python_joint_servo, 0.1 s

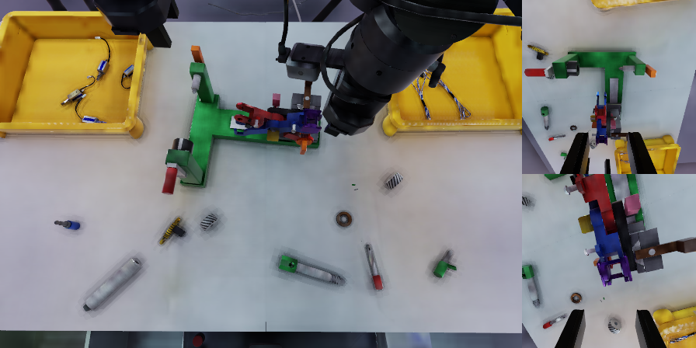R joints -75 -54 53 -101 -76 85 -97, 365 -116 193, -2 14 -99, 94 -35 -7, 45. L joints -96 54 -54 -87 88 98 -50, 420 124 316, 0 -7 -100, 99 -10 1, 33. Camera 143 3 602, 29 0 -96, 1 -100 0
right.servo_j([-1.313, -0.941, 0.923, -1.764, -1.335, 1.483, -1.701])
right.gripper.move(0.045)
left.servo_j([-1.680, 0.948, -0.937, -1.511, 1.531, 1.714, -0.881])
left.gripper.move(0.033)

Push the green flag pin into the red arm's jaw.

right.servo_j([-1.141, -0.965, 0.818, -1.762, -1.327, 1.469, -1.558])
